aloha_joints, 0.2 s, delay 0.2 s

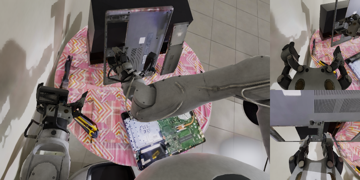R joints -167 94 133 -92 120 -40 -60, 511 74 199, 91 24 -35, -34 -8 -94, 41. L joints 126 -66 -91 -136 72 8 -12, 362 247 234, 96 -14 -24, -15 -99 -3, 121. Camera 138 225 862, 31 -29 -90, -10 -96 28
[2.198, -1.143, -1.584, -2.373, 1.265, 0.137, -0.205, 1.00, -2.908, 1.644, 2.327, -1.609, 2.088, -0.691, -1.051, 0.34]

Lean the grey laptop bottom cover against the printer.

[2.198, -1.143, -1.584, -2.373, 1.265, 0.137, -0.205, 1.00, -2.922, 1.690, 2.288, -1.560, 2.112, -0.742, -1.047, 0.00]
